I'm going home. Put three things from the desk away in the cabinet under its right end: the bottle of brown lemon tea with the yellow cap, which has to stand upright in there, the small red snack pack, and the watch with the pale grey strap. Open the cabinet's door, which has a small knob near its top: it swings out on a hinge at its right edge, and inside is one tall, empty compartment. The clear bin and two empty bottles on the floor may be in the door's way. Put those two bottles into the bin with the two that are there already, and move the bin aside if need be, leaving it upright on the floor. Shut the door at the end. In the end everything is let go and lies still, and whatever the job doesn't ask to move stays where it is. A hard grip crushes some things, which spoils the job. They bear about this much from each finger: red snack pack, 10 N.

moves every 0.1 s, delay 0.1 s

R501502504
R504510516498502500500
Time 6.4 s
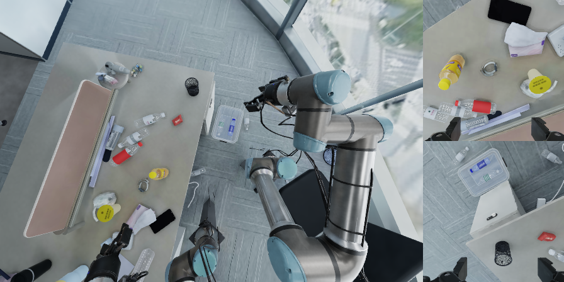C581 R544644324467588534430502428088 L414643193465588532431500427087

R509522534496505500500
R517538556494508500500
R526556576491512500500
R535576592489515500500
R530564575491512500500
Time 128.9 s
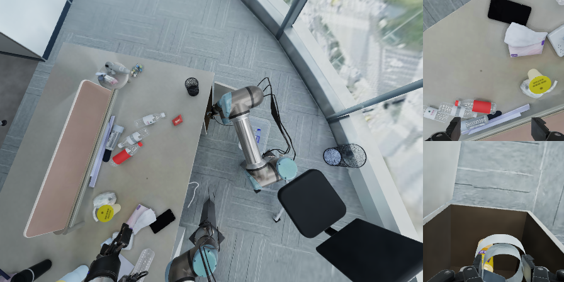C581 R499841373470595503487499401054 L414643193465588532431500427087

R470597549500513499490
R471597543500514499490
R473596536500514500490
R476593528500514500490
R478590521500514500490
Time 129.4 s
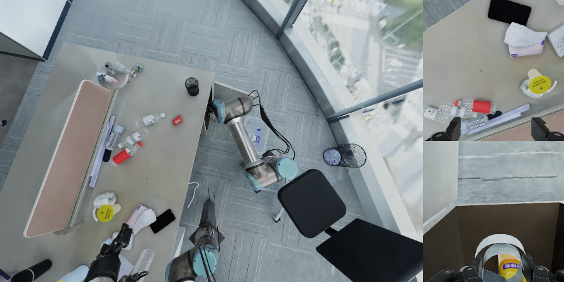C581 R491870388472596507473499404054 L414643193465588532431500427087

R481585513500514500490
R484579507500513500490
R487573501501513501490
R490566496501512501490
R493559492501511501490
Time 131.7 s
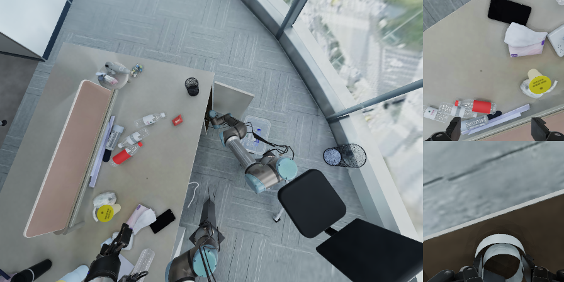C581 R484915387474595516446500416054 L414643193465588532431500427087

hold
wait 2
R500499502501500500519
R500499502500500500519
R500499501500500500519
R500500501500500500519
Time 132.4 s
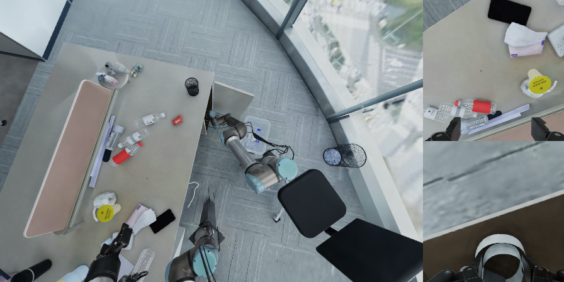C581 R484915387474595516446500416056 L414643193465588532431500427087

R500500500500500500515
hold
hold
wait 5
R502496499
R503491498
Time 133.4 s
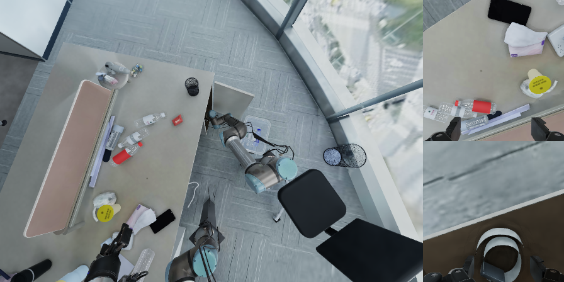C581 R484915387474595516446500416073 L414643193465588532431500427087

R506476497
R508461496
R512444492500501500516
R514429488500501500516
R516417484500502500516
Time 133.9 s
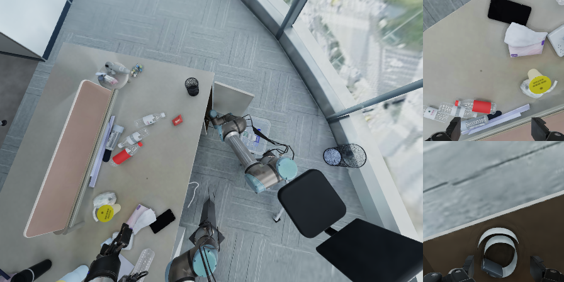C581 R486908385474595516446500416073 L414643193465588532431500427087

R512432486500502500515
R513428484
R513425483500503500500
R515417482
R516410481500503500500
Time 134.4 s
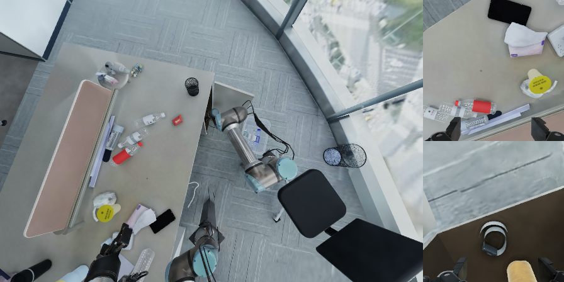C581 R490887380475595516444500417088 L414643193465588532431500427087

R512429485
R512427484500503500500
R513425483500503500500
R514418482500503500500
R516411481500504500500
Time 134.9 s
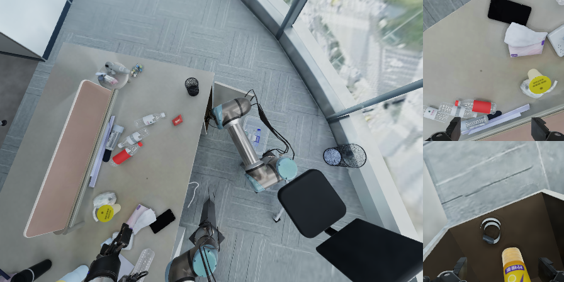C581 R494864375475596517442499419088 L414643193465588532431500427087

R512430485
R513428484
R513426484500503500500
R514418482
R515411480500503499500
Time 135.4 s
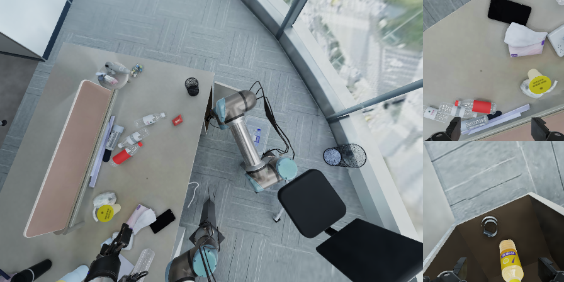C581 R498841369476596517439499420088 L414643193465588532431500427087

R512430485
R513428484500503499500
R514426483500503500500
R515419481500503500500
R516412480500504500500
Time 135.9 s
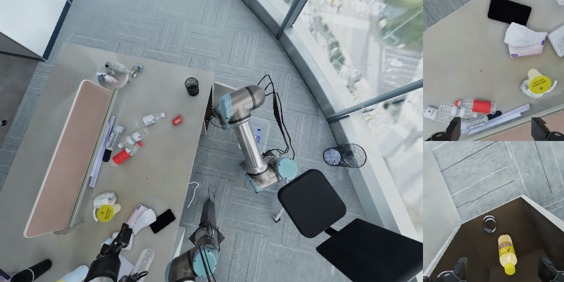C581 R502818364477596518437499422088 L414643193465588532431500427087

R512431484
R513429483
R513427483499503500500
R515419481499503500500
R516412479499503499500
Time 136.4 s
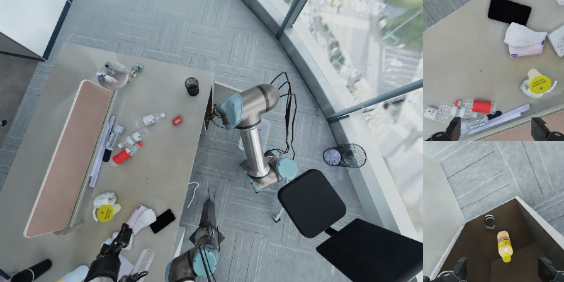C581 R506795359478596518435499424088 L414643193465588532431500427087

R513431484
R513429483500503499500
R514427482
R515419481500503500500
R516412479500503500500
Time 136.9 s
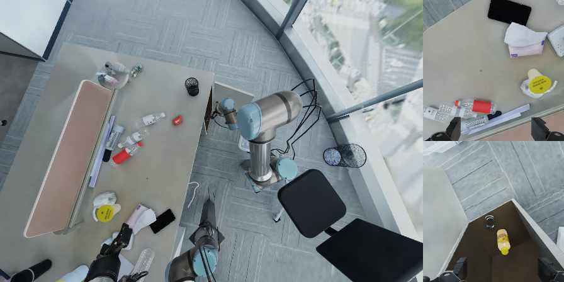C581 R511772353479596518433499426088 L414643193465588532431500427087

R513431483
R513430483500503500500
R514428482500503500500
R515422481499503500500
R514422481499503500500
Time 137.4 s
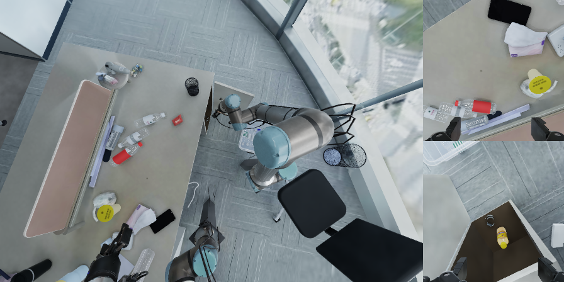C581 R515749348480596519431499428088 L414643193465588532431500427087

R514426482499503499500
R512438484
R510448487
R506464492
R504477495
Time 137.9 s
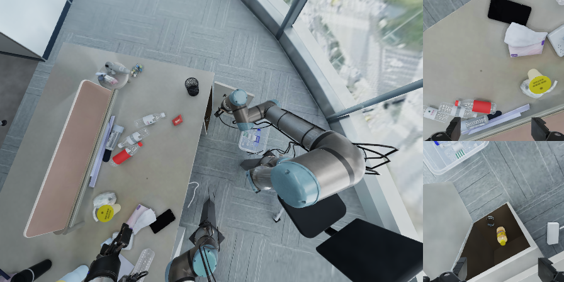C581 R518729342481596518429499430088 L414643193465588532431500427087

R502487498
R501493500
R500496500
R500497501
R500498501
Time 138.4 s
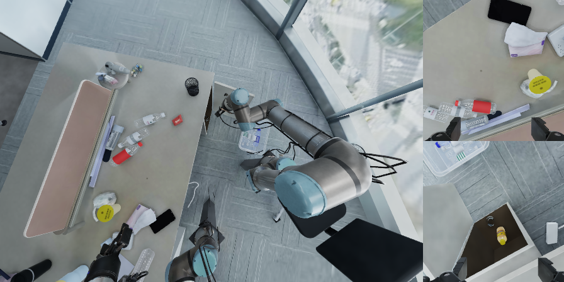C581 R519725341481597518429499430088 L414643193465588532431500427087

hold
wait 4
R496500500500501500500
R483500503499503500500
R464501505498506500500
R441502506497509499500
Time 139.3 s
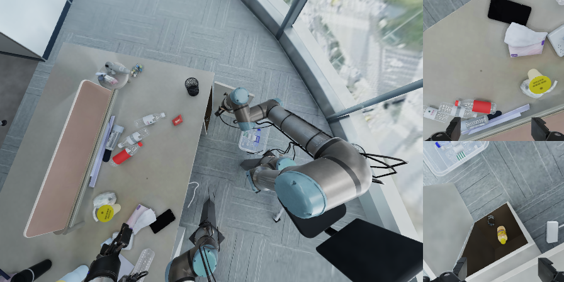C581 R518724342481596518428499431088 L414643193465588532431500427087

R417505504496511498500
R395508499496514497500
R377513490496516497500
R400512488497512498500
R393516478498513498500
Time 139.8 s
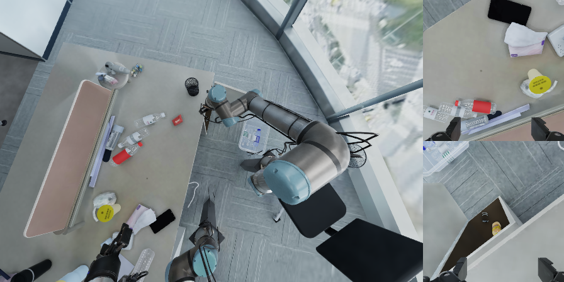C581 R493726344485597517420498440088 L414643193465588532431500427087

R389520468499513498500
R383523458500514498500
R408520464500511498500
R414521459500510499500
R427519461500509499500
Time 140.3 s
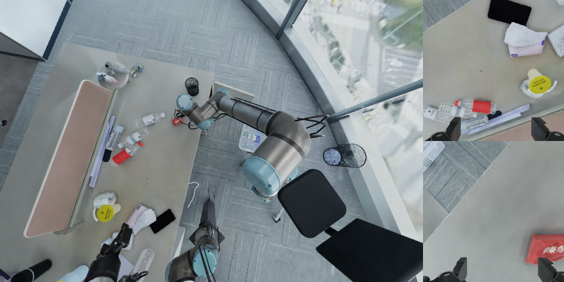C581 R461731336489598518412499452088 L414643193465588532431500427087

R441516466500507499500
R459512475500505499500
R475508483
R487505490
R494504494
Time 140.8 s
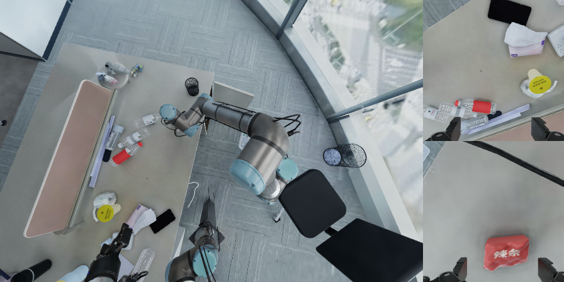C581 R445735327491598519409500458088 L414643193465588532431500427087

R498502497
hold
R502500501
R502500502
R502500502
R502500502
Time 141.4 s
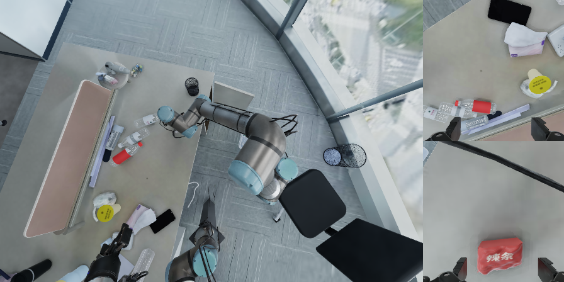C581 R443736326492598519409500458088 L414643193465588532431500427087

R502499502
hold
hold
hold
hold
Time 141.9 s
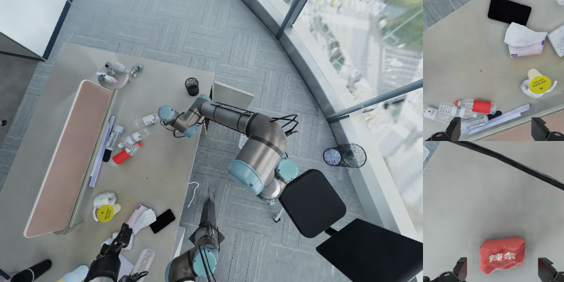C581 R444736326492598518409500458088 L414643193465588532431500427087

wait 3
R498510501
R496529505500501500500
R495539507
R496536506
R497526505
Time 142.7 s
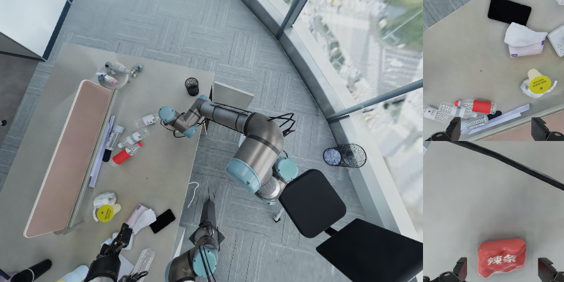C581 R443740327492598519409500459088 L414643193465588532431500427087

R499516503
R500509502
R500505501
R500504501
R501503501
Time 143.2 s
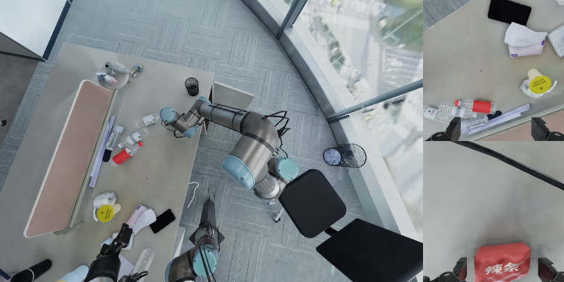C581 R443745328492598519409500459088 L414643193465588532431500427087

hold
hold
hold
hold
hold
R500499499500500500477
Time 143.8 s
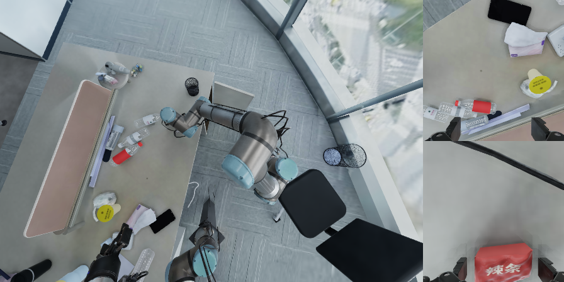C581 R443745328492598519409500459088 L414643193465588532431500427087

R500499499500500500477
R500499499500500500477
hold
R499499500500500500492
hold
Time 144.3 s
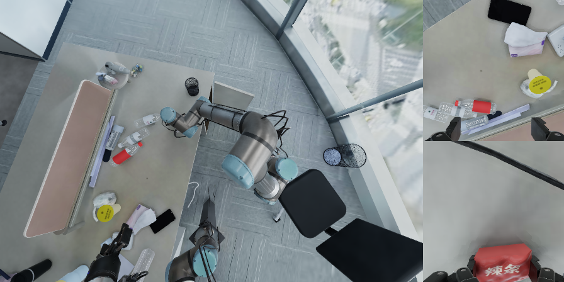C581 R443745328492598518409500459065 L414643193465588532431500427087

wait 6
R501489500
R501478500
R513462500500497501500
R524449501500494502500
R541445502499489503500
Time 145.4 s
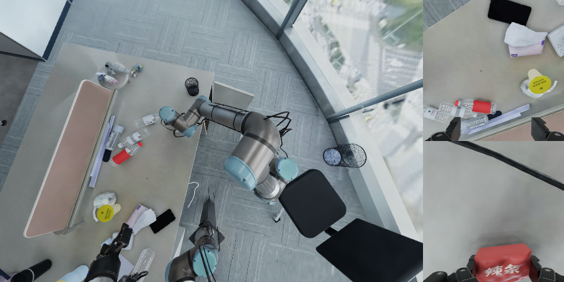C581 R443740328492598519409500459065 L414643193465588532431500427087

R556445502499485504500
R566446502498482505500
R572448502498480505500
R573450502498479506500
R573451502498480506500
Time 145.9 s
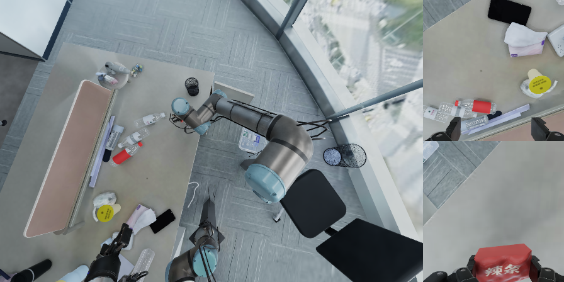C581 R459723329485598516417496445065 L414643193465588532431500427087

R566456502499481505500
R560461501499483505500
R549468501499486504500
R540475500499489503500
R528483500499493502500
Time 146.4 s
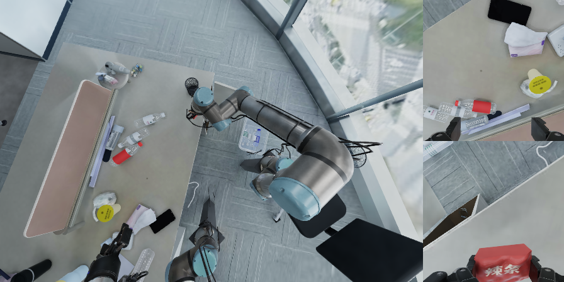C581 R478710329477597511429491430065 L414643193465588532431500427087

R518490500499496501500
R510495500
R505498500
R503500500
R502501499
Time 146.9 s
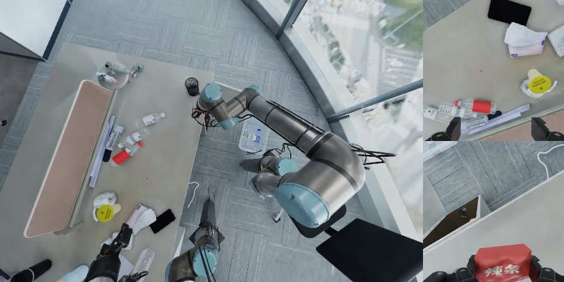C581 R483707329475597509432490427065 L414643193465588532431500427087

hold
hold
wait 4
R502506503
R509522511
R522547520
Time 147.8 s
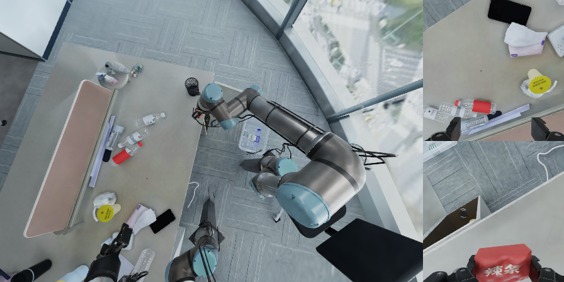C581 R484707329475597509432489427065 L414643193465588532431500427087

R538575528
R556599531
R572616528500499499500
R561593519
R570596510
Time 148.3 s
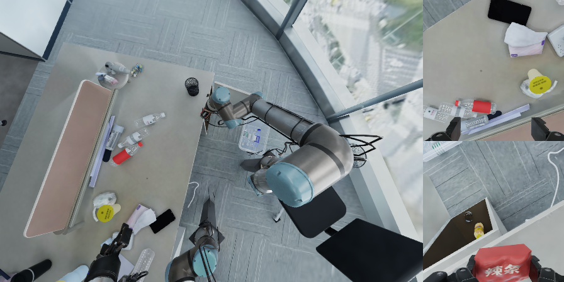C581 R496730337476597509432489427065 L414643193465588532431500427087

R576594499
R583595489
R585589479
R578576471
R566559469
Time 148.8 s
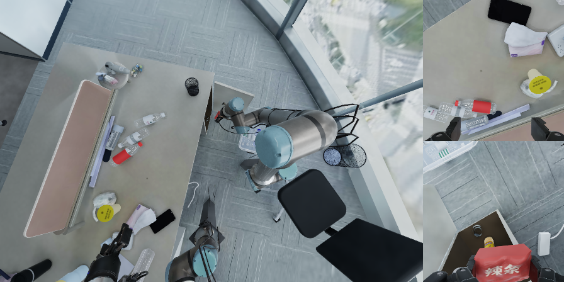C581 R519759337476597509433490427065 L414643193465588532431500427087

R548541473
R531525481
R517514488
R509507494
R504504497
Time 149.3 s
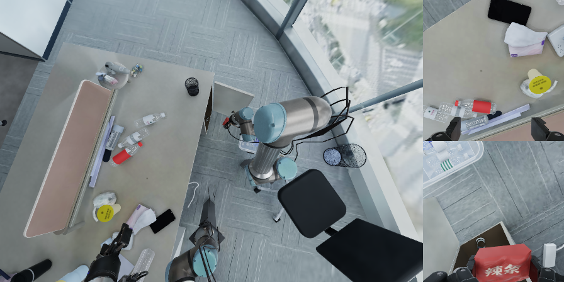C581 R533771330476597509433490427065 L414643193465588532431500427087

R502502499
hold
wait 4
R499501502
R497504508
R493509518
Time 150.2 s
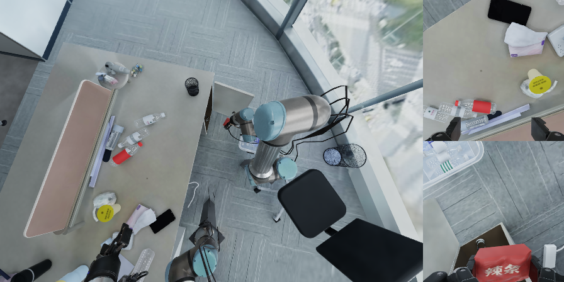C581 R534771330476597509433490427065 L414643193465588532431500427087

R488515529
R482524541
R476532552
R471542562
R466553569
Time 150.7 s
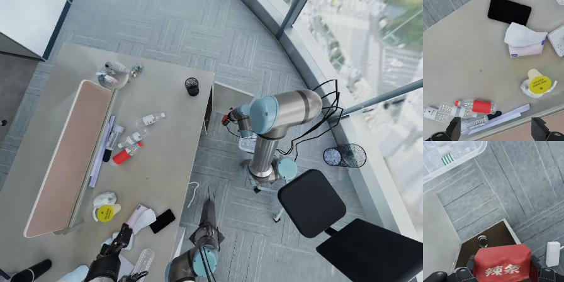C581 R530777339476597509433490427065 L414643193465588532431500427087

R461563574
R456575577
R451585577
R448596574
R459577555
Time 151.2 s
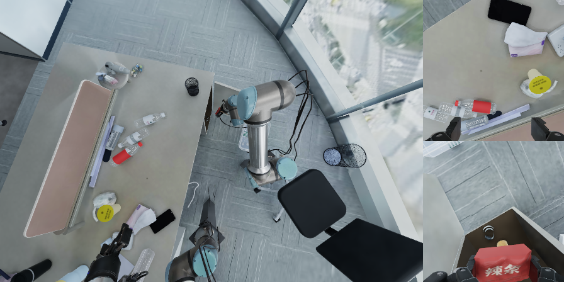C581 R518796362476597509433490427065 L414643193465588532431500427087

R458584550
R456593545
R451607543
R461587532
R460596526
